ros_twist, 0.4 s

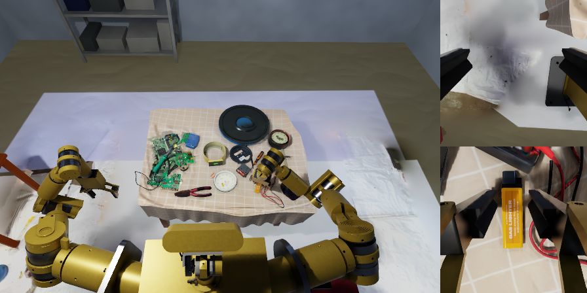R 469 -274 20, 31 -13 -94, -38 -93 0, 36. L 348 482 137, 0 0 -100, 0 -100 0, 91. Camera -143 -17 1248, 57 -3 -82, -2 -100 2

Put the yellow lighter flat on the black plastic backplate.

right_twist: {linear: {x: 0.003, y: 0.000, z: 0.000}, angular: {x: 0.01, y: 0.00, z: 0.01}}
right_gripper: {position: 0.000}
left_twist: {linear: {x: 0.000, y: 0.000, z: 0.000}, angular: {x: 0.00, y: 0.00, z: 0.00}}
left_gripper: {position: 0.091}
